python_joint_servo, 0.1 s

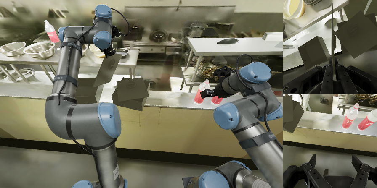R joints -73 -54 -113 -77 81 16, 373 -374 404, 47 -3 -88, -4 -100 1, 87. L joints -89 -111 -47 -90 99 32, 707 219 491, 36 16 -92, -45 -83 -32, 5. Camera -101 38 933, 70 -4 -71, -6 -100 0
right.servo_j([-1.275, -0.939, -1.966, -1.337, 1.416, 0.276])
right.gripper.move(0.087)
left.servo_j([-1.557, -1.937, -0.829, -1.567, 1.728, 0.563])
left.gripper.move(0.005)

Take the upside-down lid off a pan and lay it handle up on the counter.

left.servo_j([-1.550, -2.106, -0.466, -1.904, 1.483, 0.280])
left.gripper.move(0.001)
